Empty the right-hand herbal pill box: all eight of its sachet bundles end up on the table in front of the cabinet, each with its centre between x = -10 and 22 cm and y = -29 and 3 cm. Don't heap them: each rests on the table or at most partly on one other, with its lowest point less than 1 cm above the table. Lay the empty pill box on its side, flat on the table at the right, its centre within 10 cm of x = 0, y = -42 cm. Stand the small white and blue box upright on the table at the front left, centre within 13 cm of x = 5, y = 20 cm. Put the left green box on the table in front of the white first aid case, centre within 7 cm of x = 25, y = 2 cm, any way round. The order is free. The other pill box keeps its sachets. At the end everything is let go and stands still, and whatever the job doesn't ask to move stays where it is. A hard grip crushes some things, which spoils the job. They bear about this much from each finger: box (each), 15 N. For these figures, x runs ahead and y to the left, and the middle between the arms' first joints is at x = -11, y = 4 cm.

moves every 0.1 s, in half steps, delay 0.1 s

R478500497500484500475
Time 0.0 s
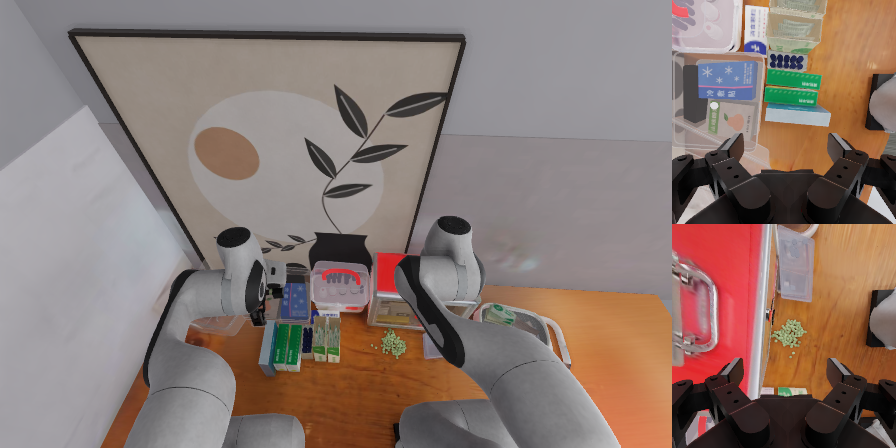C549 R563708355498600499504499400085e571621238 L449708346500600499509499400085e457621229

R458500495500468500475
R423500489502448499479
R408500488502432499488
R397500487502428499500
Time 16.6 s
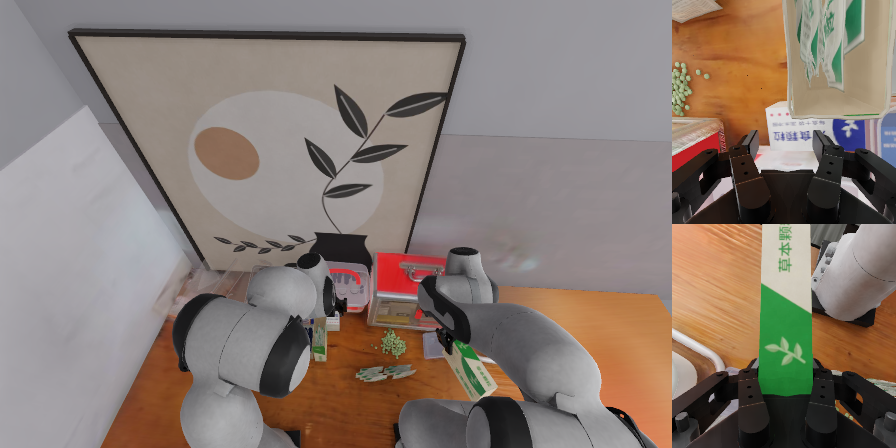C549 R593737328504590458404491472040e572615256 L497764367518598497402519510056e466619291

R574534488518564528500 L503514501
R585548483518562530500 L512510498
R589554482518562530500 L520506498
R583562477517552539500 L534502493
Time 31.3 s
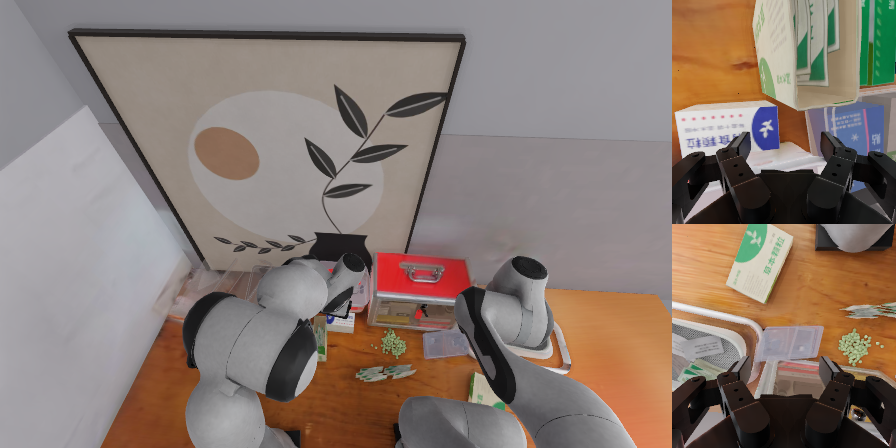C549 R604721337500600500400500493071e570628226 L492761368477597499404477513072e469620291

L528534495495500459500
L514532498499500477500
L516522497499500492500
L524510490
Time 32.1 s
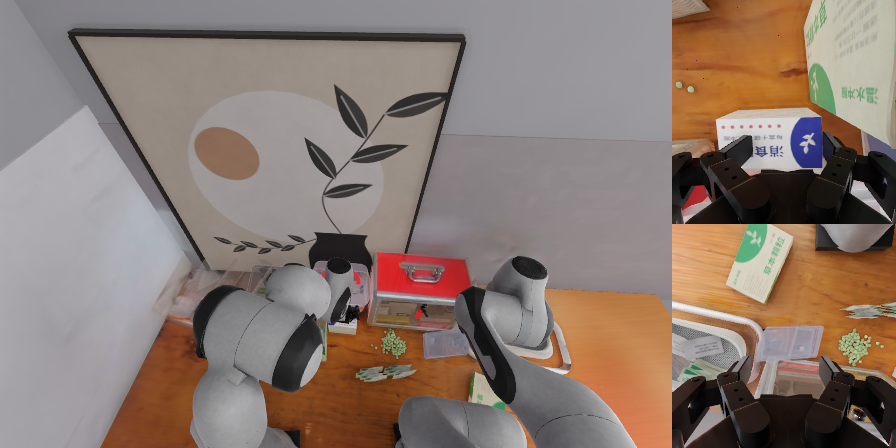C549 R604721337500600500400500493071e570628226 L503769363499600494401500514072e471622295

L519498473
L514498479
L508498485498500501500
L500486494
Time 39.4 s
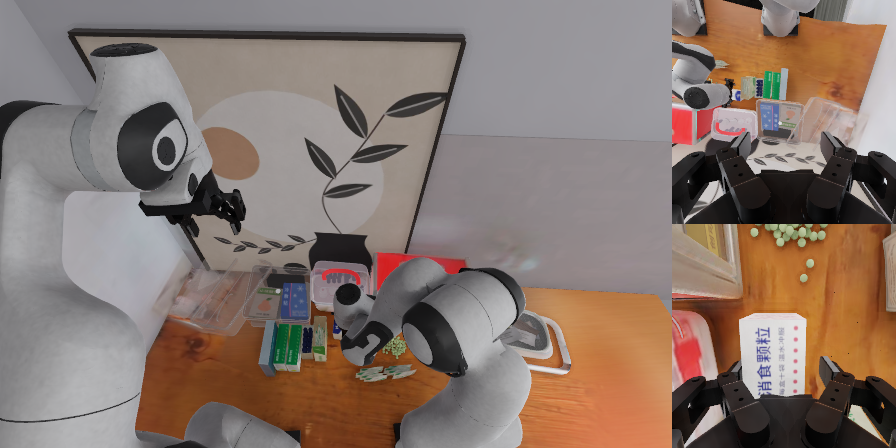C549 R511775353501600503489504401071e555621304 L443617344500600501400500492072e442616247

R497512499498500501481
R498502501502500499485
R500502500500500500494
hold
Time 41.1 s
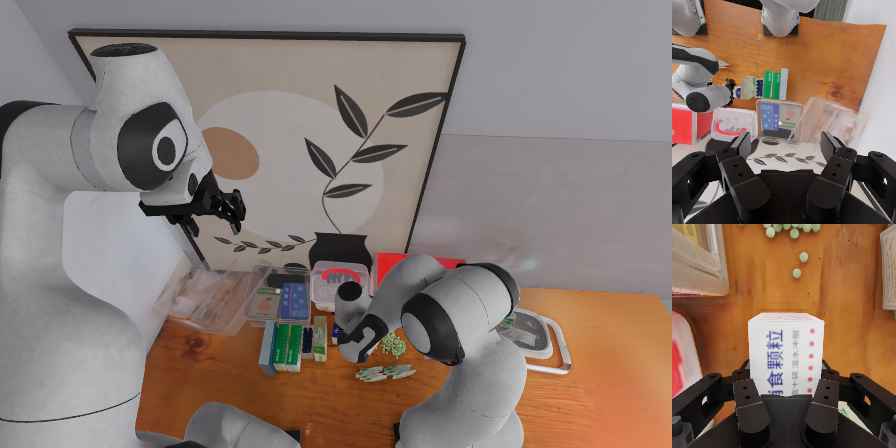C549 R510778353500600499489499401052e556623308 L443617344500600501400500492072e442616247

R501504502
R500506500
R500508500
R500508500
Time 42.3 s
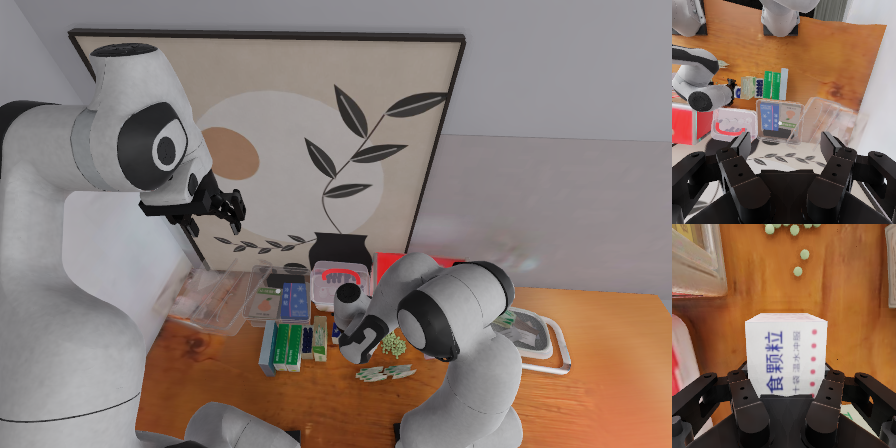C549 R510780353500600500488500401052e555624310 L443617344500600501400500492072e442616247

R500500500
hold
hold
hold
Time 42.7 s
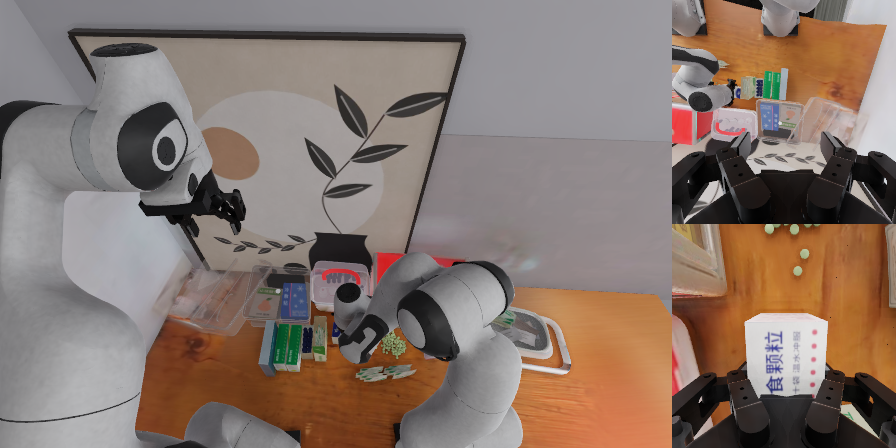C549 R510780353500600500487500401052e555624310 L443617344500600501400500492072e442616247

hold
R502490493
R502478487
R503448470
R505426458
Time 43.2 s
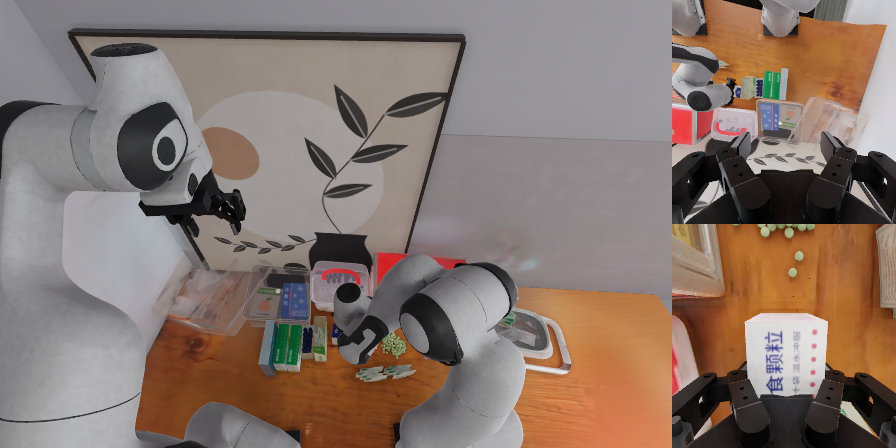C549 R510776350500600500487500401052e555621302 L443617344500600501400500492072e442616247

R507422456
R506430460
R501464479
R500490494
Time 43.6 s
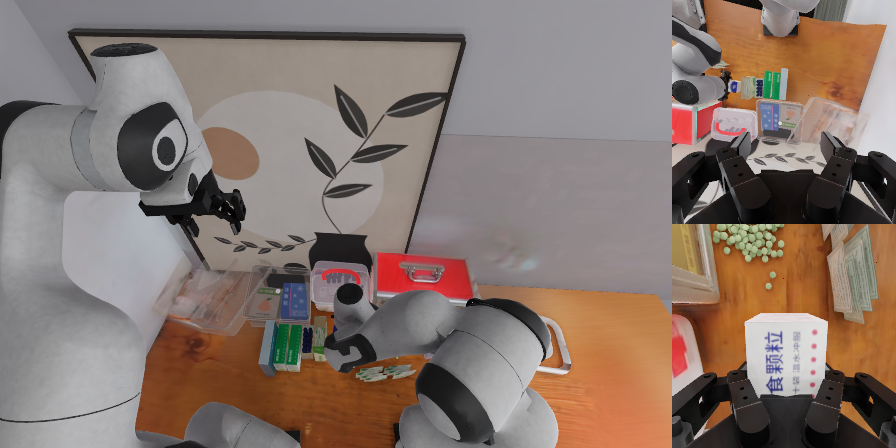C549 R511762343501600500488500401052e555615282 L443617344500600501400500492072e442616247

R501508502
R501504504
R501498504
hold
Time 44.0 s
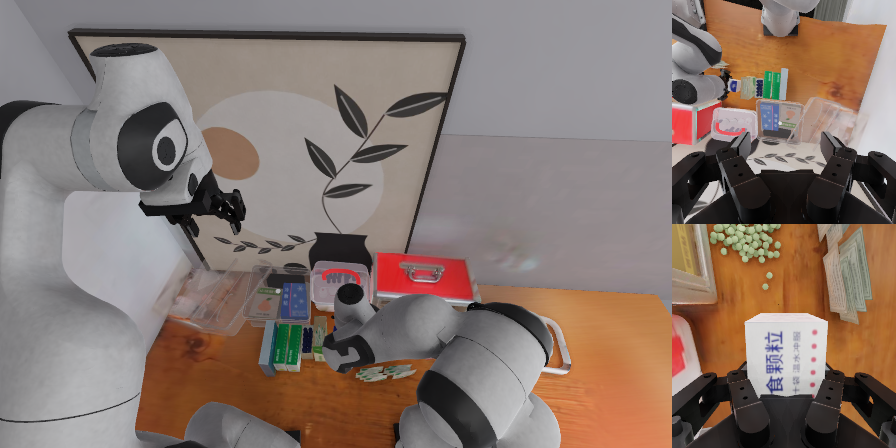C549 R511763343500600499488500401052e555615280 L443617344500600501400500492072e442616247

hold
hold
hold
R498494475499500503500
R497488451496500508500
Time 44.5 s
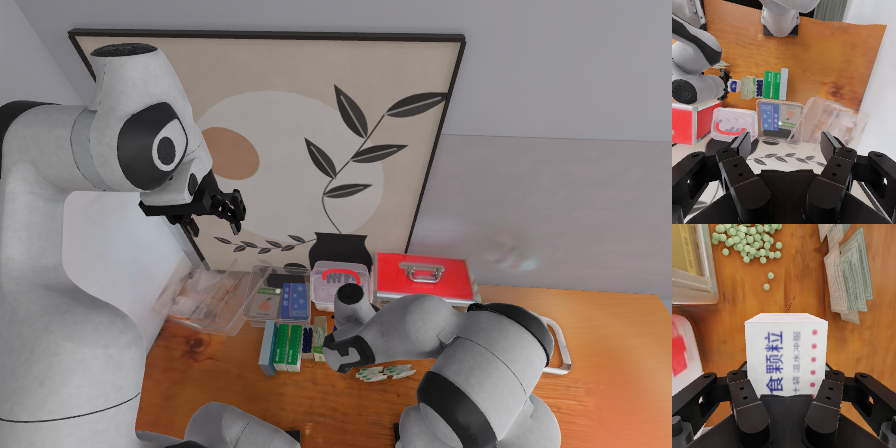C549 R511762342500600499487499401052e556615276 L443617344500600501400500492072e442616247

R494476411492500513500
R492470391489500516500
R465488394490500514500
R442510407494500508500
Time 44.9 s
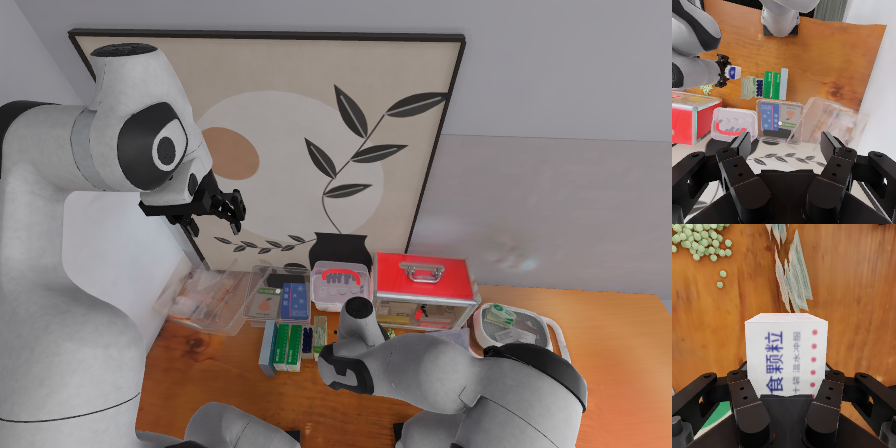C549 R508758321491599493488492401052e559615265 L443617344500600501400500492072e442616247

R426546440502500499500
R426566465508502493500
R452578488509502489500
R478576505508500487500
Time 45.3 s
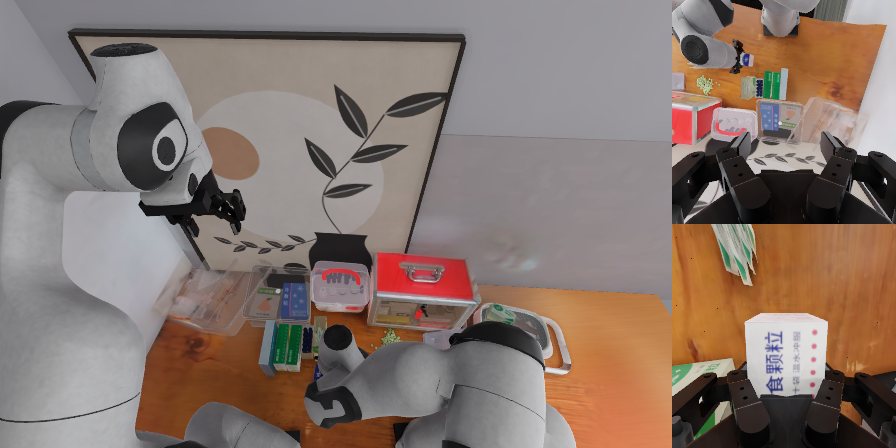C549 R495767311493600496487495401052e554615272 L443617344500600501400500492072e442616247

R500556513509500489500e476526628
R494550502508500491500e475528605
R494546496504500494500e473526586
R499538498e477524564
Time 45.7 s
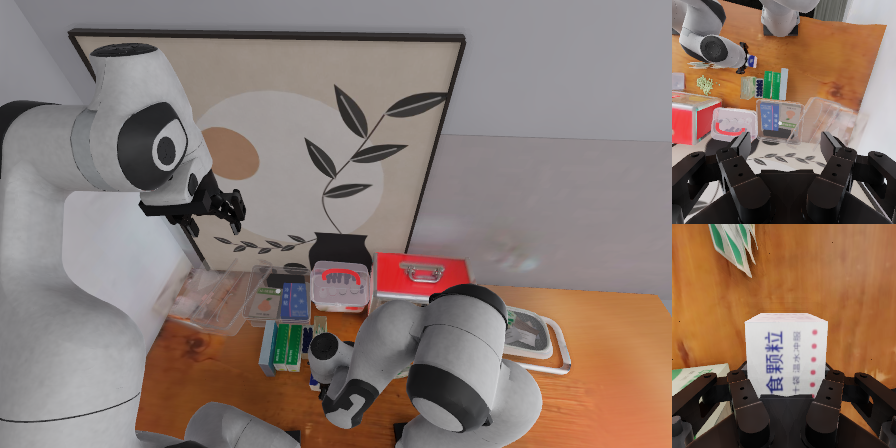C549 R494775312499600500487499401052e549618289 L443617344500600501400500492072e442616247

R501520502e485514532
R496502501
R496496499
hold
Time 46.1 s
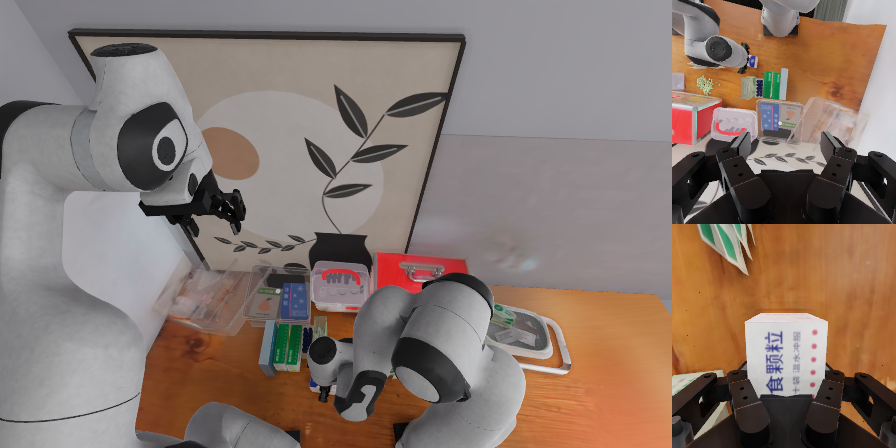C549 R493779312500600500487500401052e546620296 L443617344500600501400500492072e442616247

hold
hold
R500502500500500500518
R500504500500500500518
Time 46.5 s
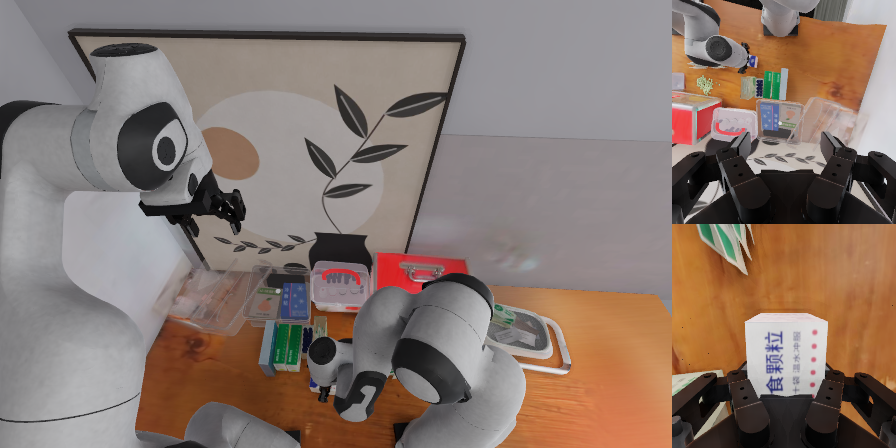C549 R494779312500600500487500401055e547620295 L443617344500600501400500492072e442616247

R500486500499500503515
R499464498496500508507
R504430501495500512500
R508412498492500513500
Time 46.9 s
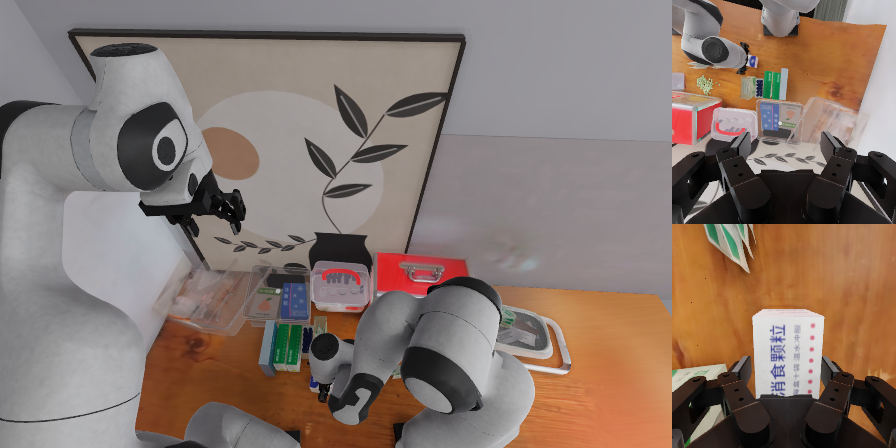C549 R493775313497600499487499401070e549618290 L443617344500600501400500492072e442616247

R501388496492498513500e557484273
R497360499490498516500e580500255
R485332499491498518500e597518254
R472320497492496515500e594536291
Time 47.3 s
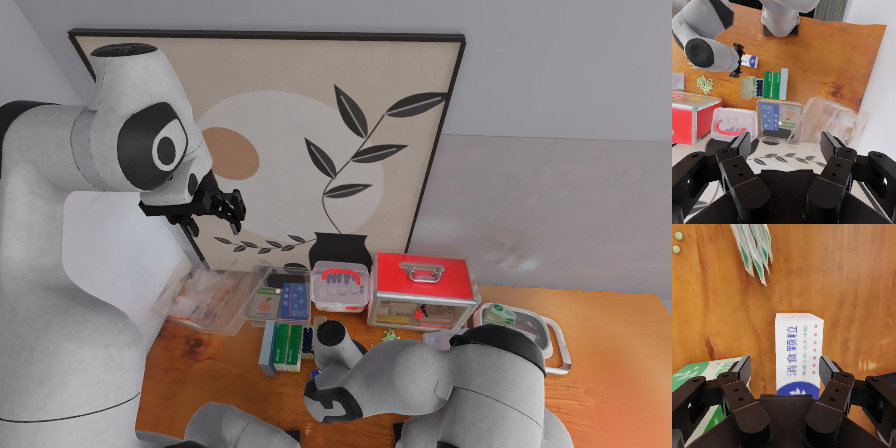C549 R495755316494600497486497401071e556616263 L443617344500600501400500492072e442616247

R442368523496494506474e528520419
R425436554499494496474
R398496575499494492478
R392500575502492493486
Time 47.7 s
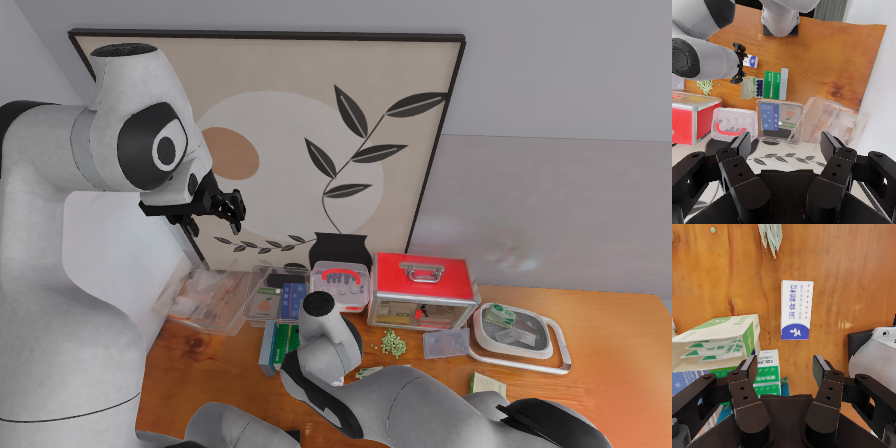C549 R480737325492600495491495401049e559618254 L443617344500600501400500492072e442616247

R390498561506492492495
R392502563504494492500
R396502568504494492500
R398500567504494494500
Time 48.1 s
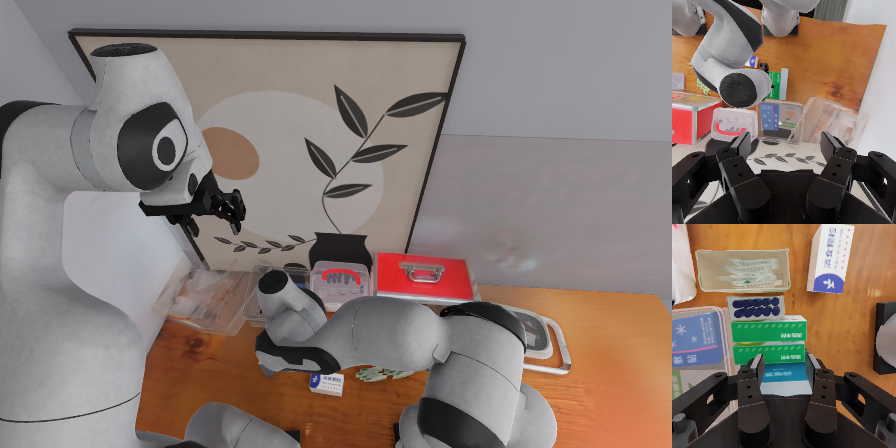C549 R460736336497600498497498400044e551617282 L443617344500600501400500492072e442616247

R426498545504496494500
R453496524503498495500
R484496509
R493500504
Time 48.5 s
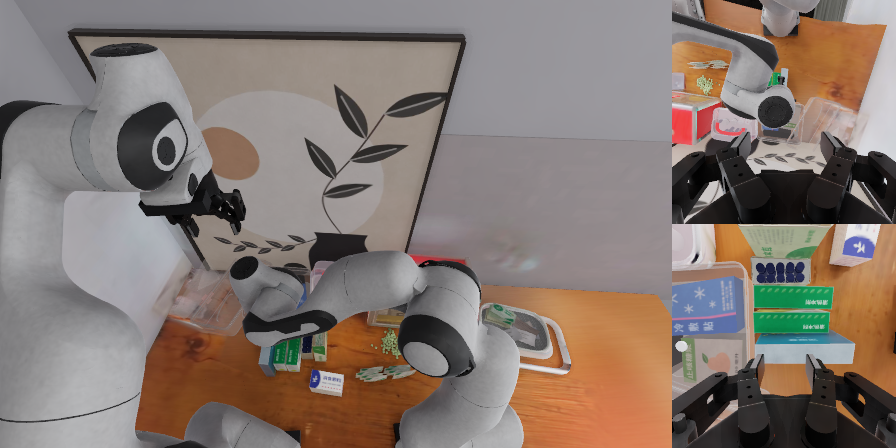C549 R446736345500600500500500400044e548624306 L443617344500600501400500492072e442616247

hold
hold
hold
R510510497497500509500
R520520491492498520500
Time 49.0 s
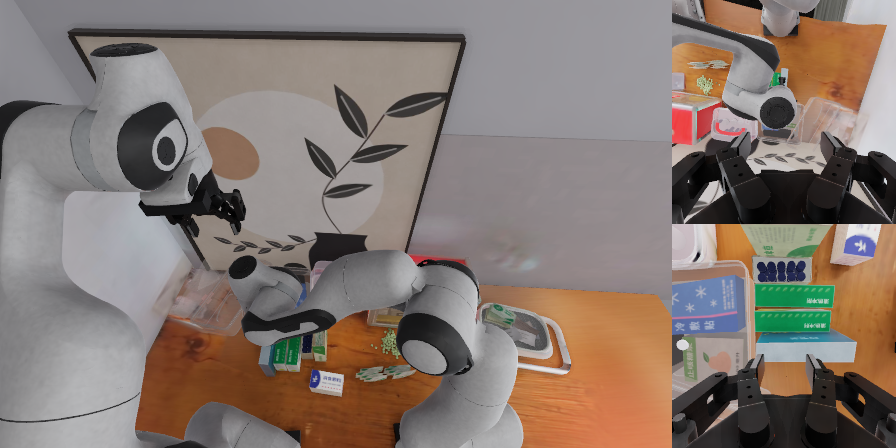C549 R446737345499600499499499400044e548624306 L443617344500600501400500492072e442616247

R542538482486498534500
R550544473483498544500
R541556476483496537500
R524564484483496525500
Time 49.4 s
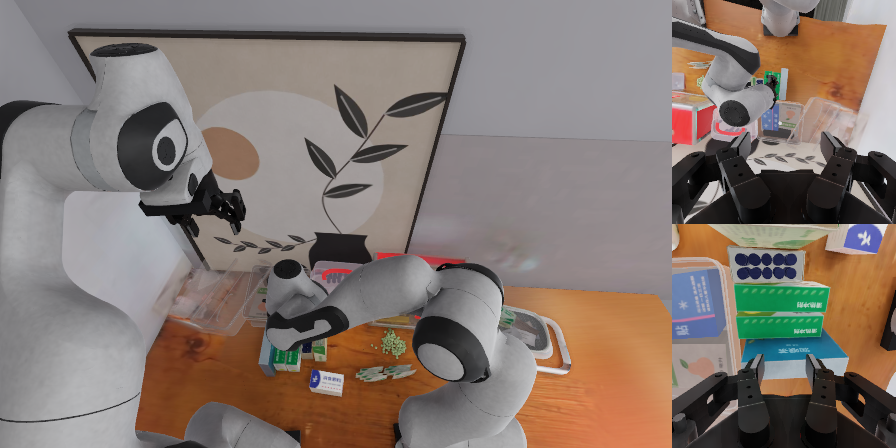C549 R455747341473595488503488401044e555622306 L443617344500600501400500492072e442616247

R493562492485496513500
R489564504491496505500
R489548504
R487532500497500499500
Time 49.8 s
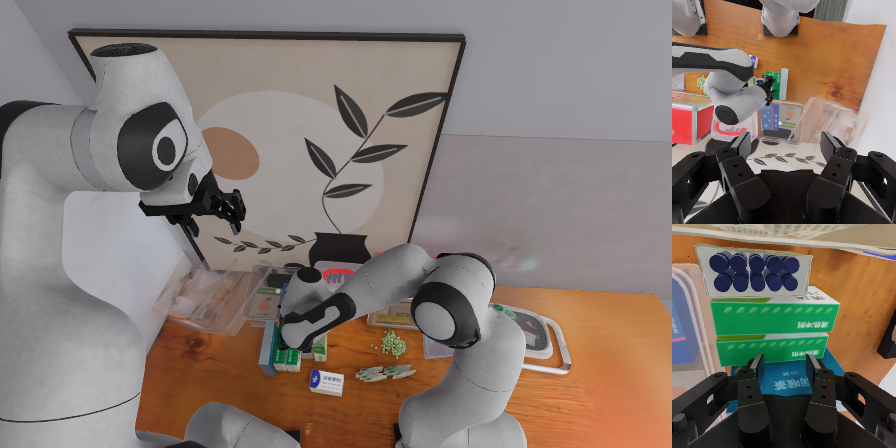C549 R454758340467592479506480402044e557628318 L443617344500600501400500492072e442616247

R499524503
R499524503
R499516503
R500514500
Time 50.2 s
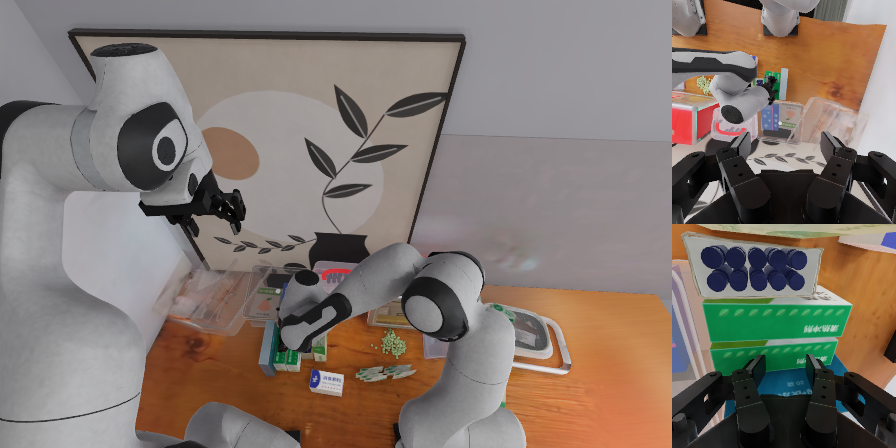C549 R453763340468592478506479402044e554631321 L443617344500600501400500492072e442616247

R502508487
R500502475
R502502453
R504500440
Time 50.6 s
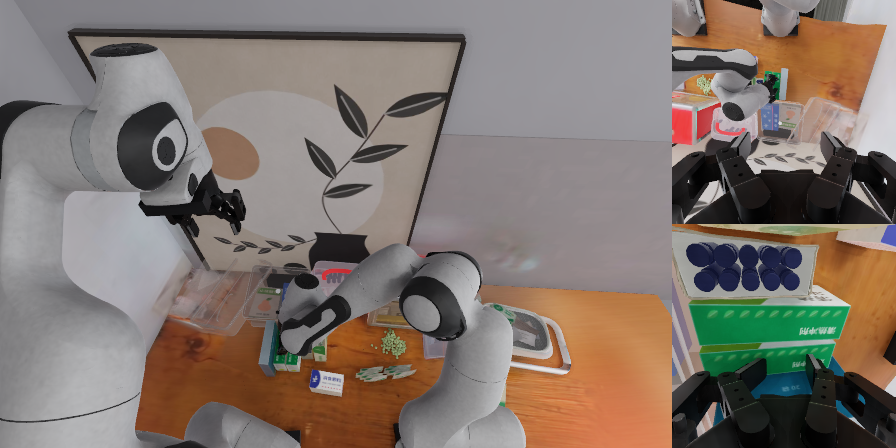C549 R453764337468592478506479402044e553631321 L443617344500600501400500492072e442616247

R503500438
R504500442
R504500461
R504502473
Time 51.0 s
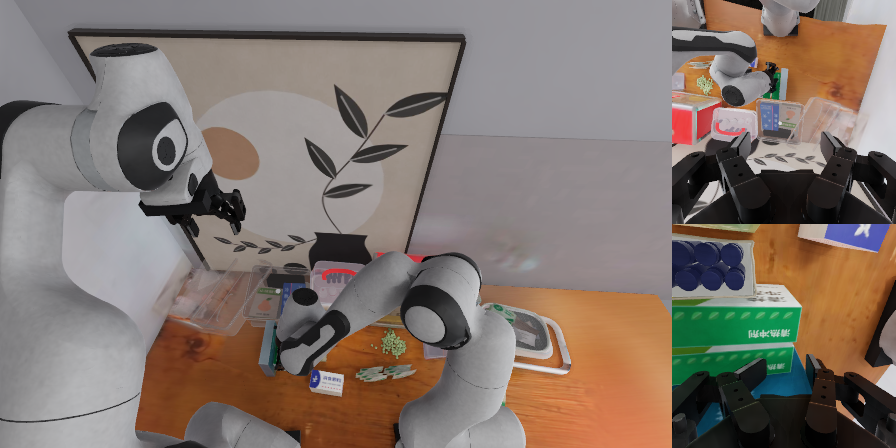C549 R453764324468592478506479402044e552629317 L443617344500600501400500492072e442616247

R501500491
R501500496
hold
hold
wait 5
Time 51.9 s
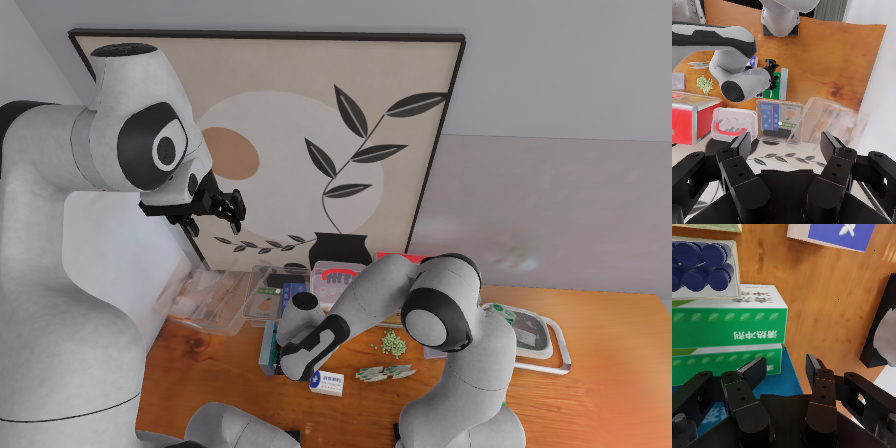C549 R453764323468592478506479402044e552628315 L443617344500600501400500492072e442616247

R505488503
R508474506
R509462535510498505540
R507458561520496508540
R503468585529496512538
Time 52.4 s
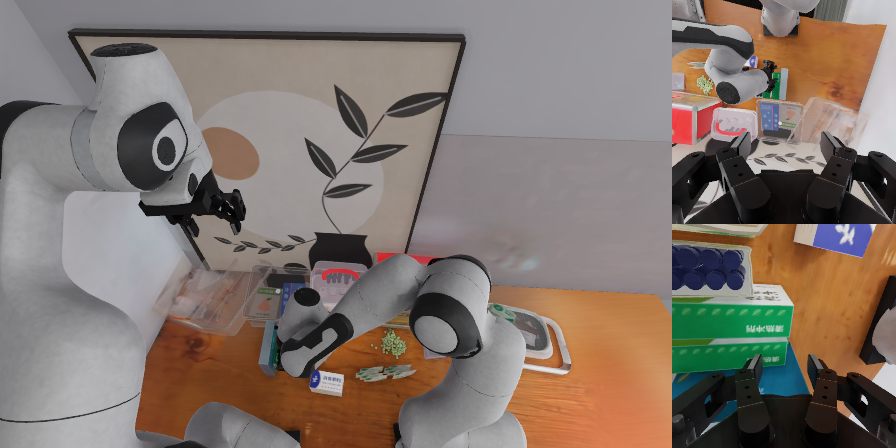C549 R455757330466593484508486401056e555625312 L443617344500600501400500492072e442616247

R497476595537494515529
R493482601542490518521
R494486599541486516512
R485492576541470516500
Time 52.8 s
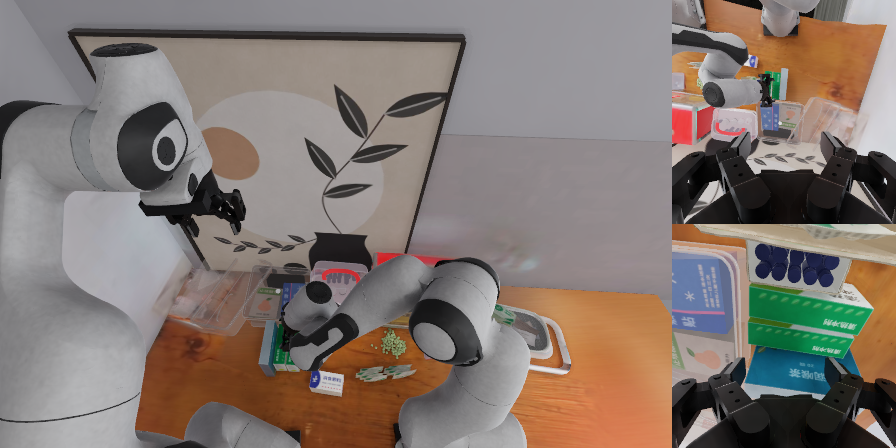C549 R454753350455589508515516403085e554625311 L443617344500600501400500492072e442616247

R475498552540456514500
R469510529536450514500
R471510526535446512500
R469510521533446510500
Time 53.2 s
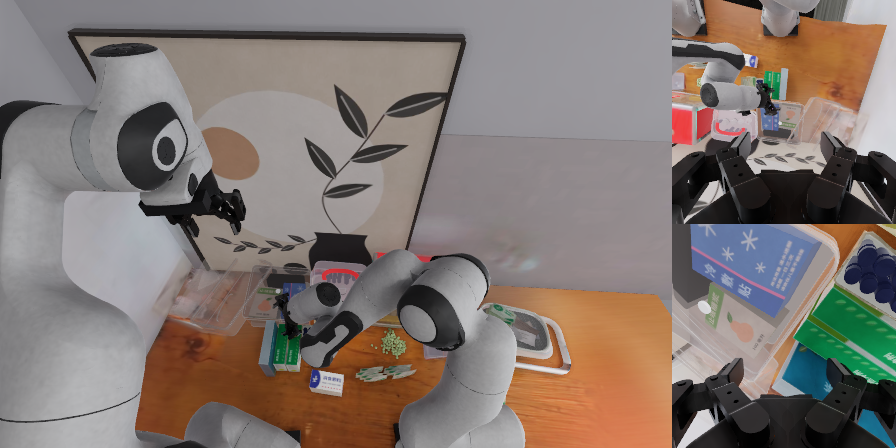C549 R450753357445582513543542420085e553629318 L443617344500600501400500492072e442616247

R469510521533446510500
R481514519521464508500
R490518516510484505500
R496514514504494501500
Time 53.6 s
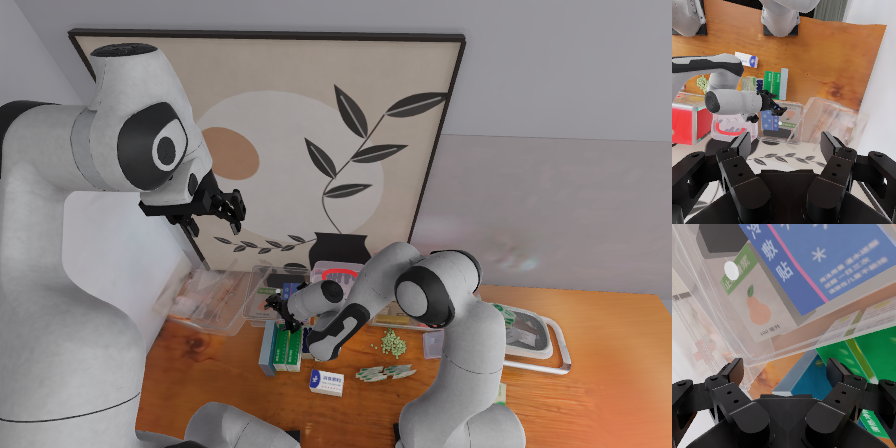C549 R445757360436577509562558447085e555638329 L443617344500600501400500492072e442616247

R494510513
R495506512
R499504511
R500504506
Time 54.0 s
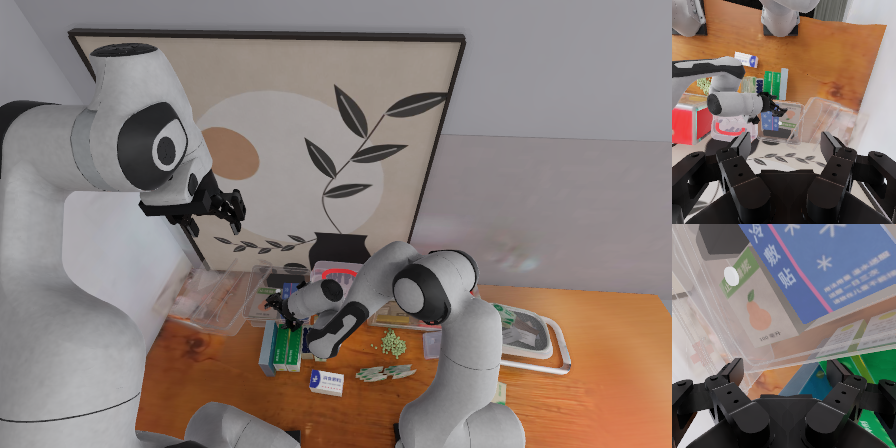C549 R444758361436577509562558447085e555640330 L443617344500600501400500492072e442616247

R499502504
R499502504
R499500504
R499500504
R499500504
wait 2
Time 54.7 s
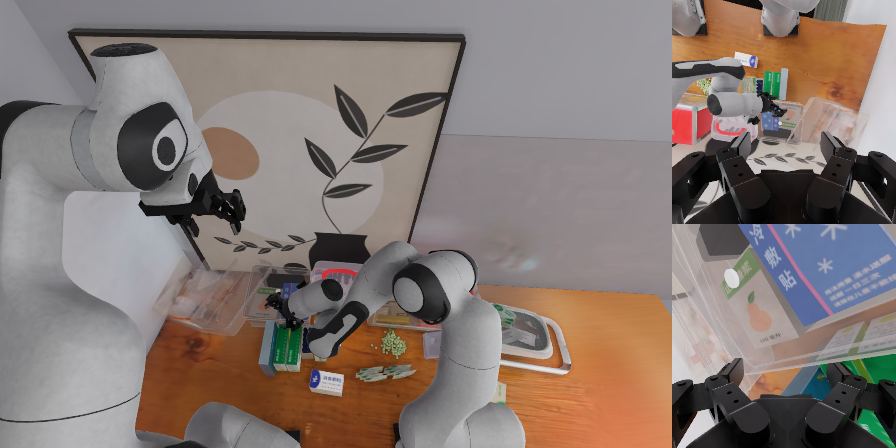C549 R444758362436576509562558447085e555640331 L443617344500600501400500492072e442616247

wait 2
R501502502
R501502504
R500504506
R499504504
R501506504
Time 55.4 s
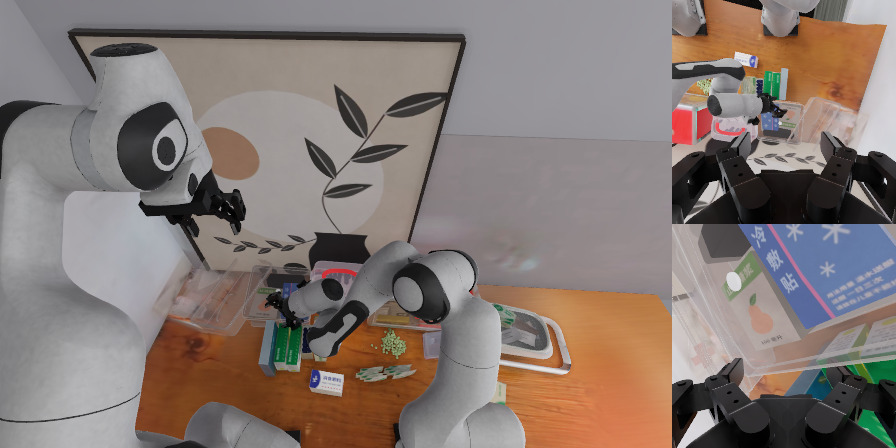C549 R444759363436576509562559448085e555640331 L443617344500600501400500492072e442616247

R501506504
R501504504
hold
hold
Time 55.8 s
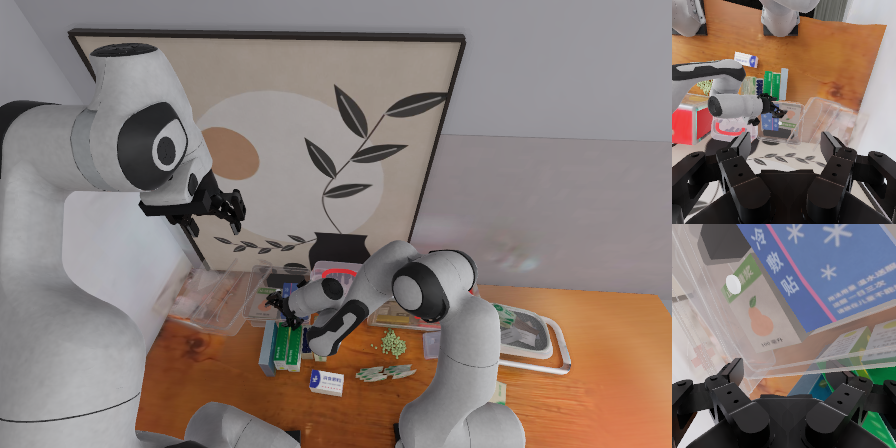C549 R444759363436576509562559448085e555641332 L443617344500600501400500492072e442616247

hold
R502498499
R502494499
R502490499
R502486499
R499490498
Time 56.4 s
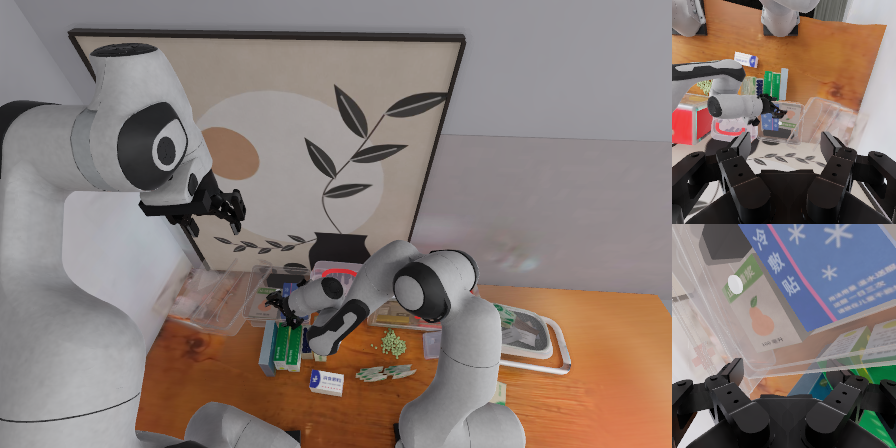C549 R444758364436576509562558448085e555641332 L443617344500600501400500492072e442616247

R497494499
R497500499
R498504501
R498508501
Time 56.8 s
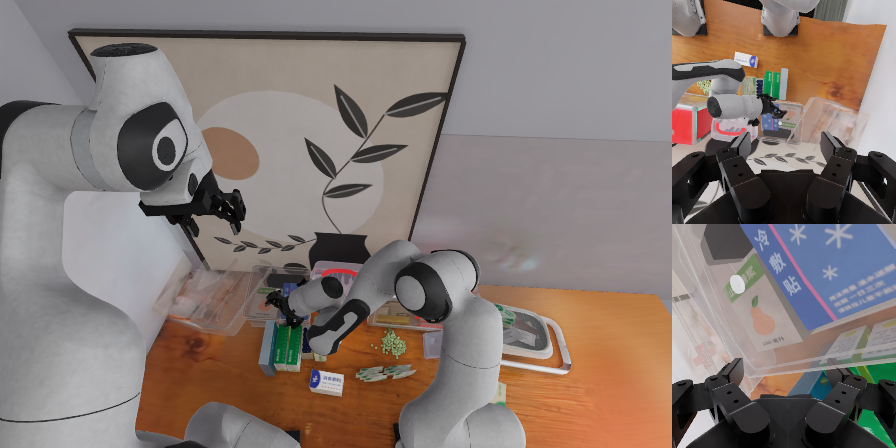C549 R445758364436577509562558448085e556640332 L443617344500600501400500492072e442616247

R496508499
R497504497
R496502495
R497500490
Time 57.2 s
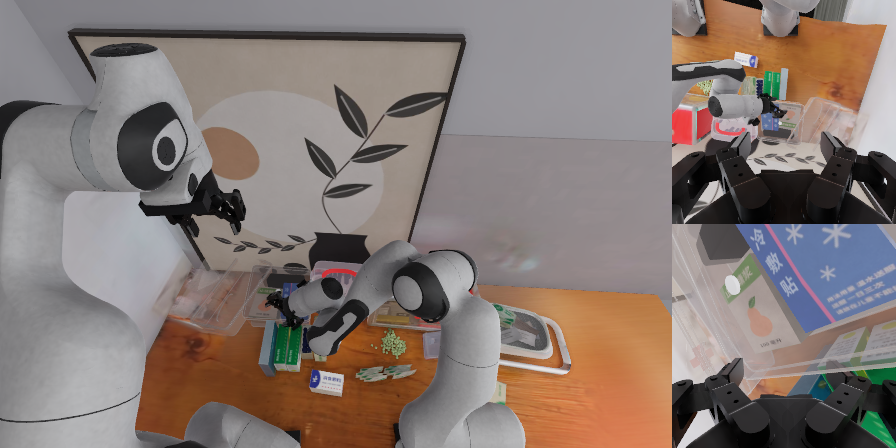C549 R444759364436577509562558448085e554641332 L443617344500600501400500492072e442616247

R497500484
R500500479
R500498481
R501498489
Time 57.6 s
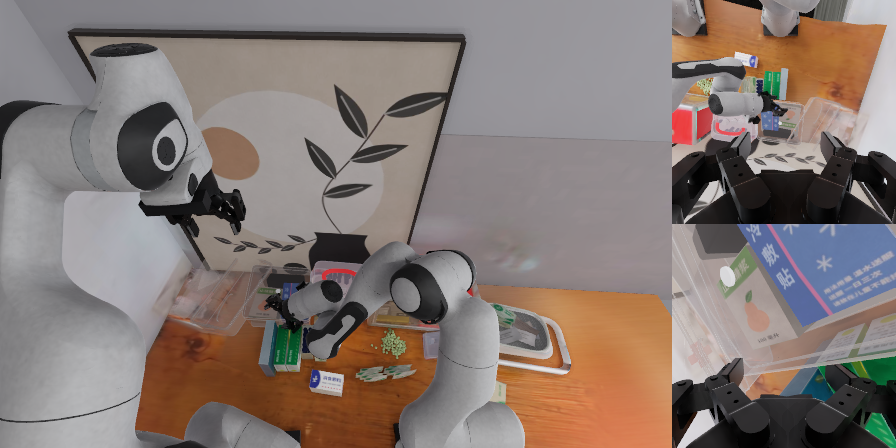C549 R444760361436576509562558448085e553641331 L443617344500600501400500492072e442616247

R500500494
hold
hold
hold
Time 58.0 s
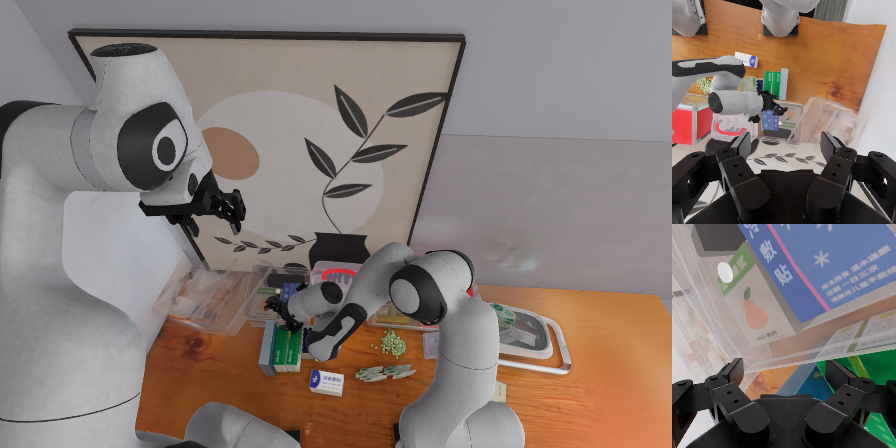C549 R444760360436576509562558448085e553640331 L443617344500600501400500492072e442616247

hold
R499490498
R499482498
R506480506497520497500
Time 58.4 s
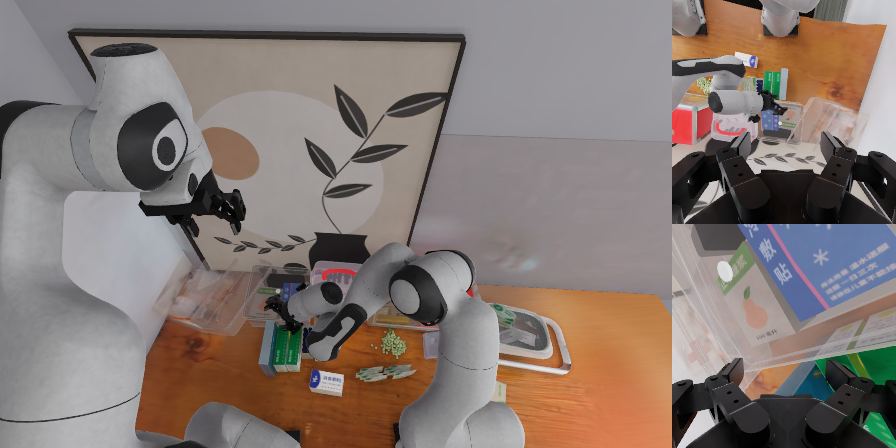C549 R444758360436576509562558448085e551638327 L443617344500600501400500492072e442616247

R514482512494540494500
R513488515496554489500
R513496513494562487500
R518504522494568487500
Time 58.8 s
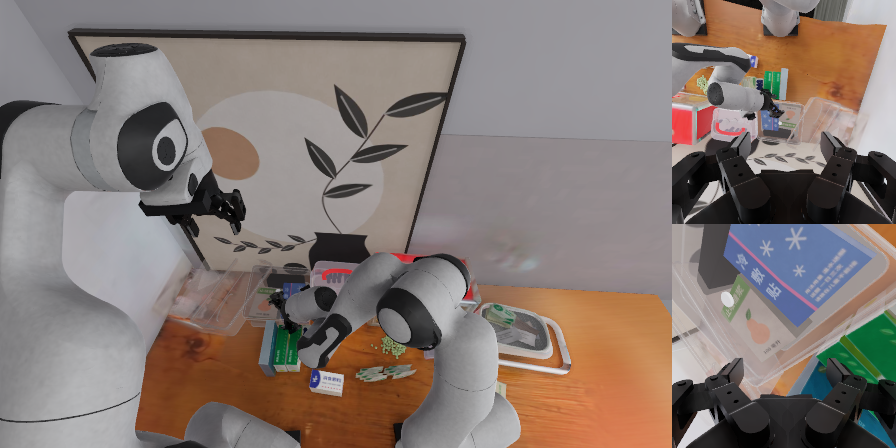C549 R447756363448581526543551425085e541631313 L443617344500600501400500492072e442616247

R523506524493570485500e400490367
R522508522493564485500e407502370
R516492522492562490500e414506366
R516492522495562491500e413518356
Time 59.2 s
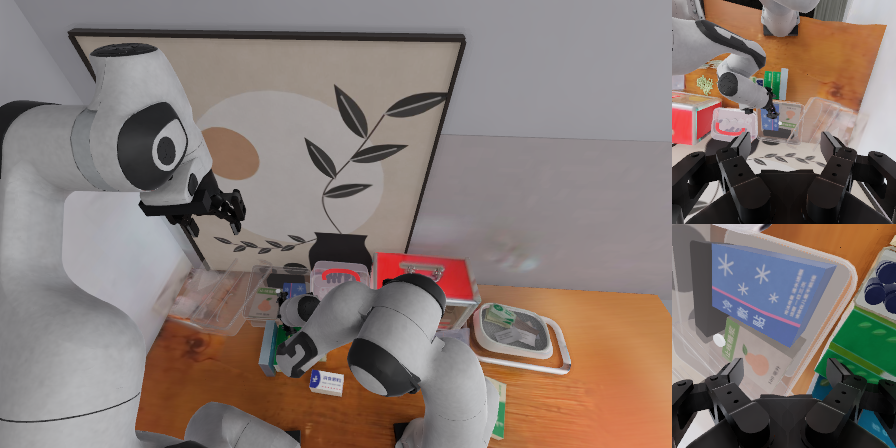C549 R451760365462586535524545414085e528629298 L443617344500600501400500492072e442616247

R506482519496558493500e419524354
R499486517499544496500e436528386
R495488518499532498500e454524423
R494496513502512499500e476516466
